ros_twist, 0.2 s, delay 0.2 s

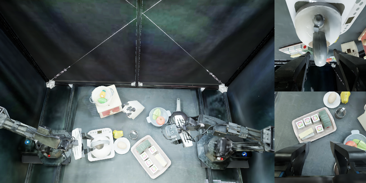R 24 -180 234, -13 47 -87, 96 27 0, 42. L 1 228 143, 15 -55 -82, 96 27 0, 45. Camera -222 1 1247, 44 0 -90, 2 -100 2

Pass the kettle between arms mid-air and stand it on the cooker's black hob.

right_twist: {linear: {x: 0.000, y: 0.000, z: 0.000}, angular: {x: 0.00, y: 0.00, z: 0.00}}
right_gripper: {position: 0.042}
left_twist: {linear: {x: -0.004, y: 0.021, z: 0.115}, angular: {x: 0.00, y: 0.00, z: 0.00}}
left_gripper: {position: 0.045}
